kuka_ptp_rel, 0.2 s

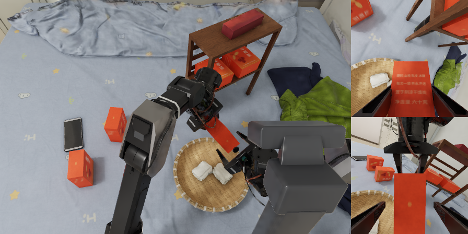R joints 66 106 -40 -57 -47 -29, 303 -6 229, 85 30 -43, 49 -75 45, 78. L joints -36 117 -118 54 -4 -65, 386 43 224, 16 -42 -89, 49 -75 44, 49. Camera 0 194 876, 53 -4 -85, -4 -100 2

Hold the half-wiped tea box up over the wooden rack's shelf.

R: PTP_REL {A1 -1.66, A2 1.85, A3 -2.09, A4 -0.06, A5 1.41, A6 -0.36}
R: GRIP(65.6)
L: GRIP(6.1)
